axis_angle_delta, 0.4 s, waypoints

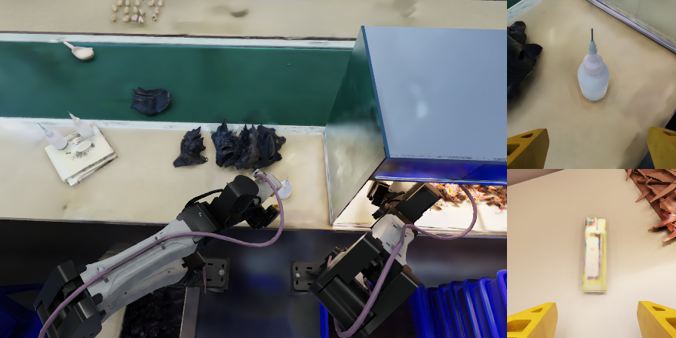R 239 -362 61, 71 -27 -65, -36 -93 -1, 53. L 184 -9 100, 52 -56 -65, -73 -68 0, 67. Camera -82 13 810, 44 2 -90, 4 -100 0

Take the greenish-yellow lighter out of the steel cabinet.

right position: 4.2 -1.6 -4.0; rotation: -0.79 0.11 0.61 0.3
left position: 4.5 -4.6 -4.7; rotation: 0.57 0.56 -0.60 0.4; gripper: 6.8
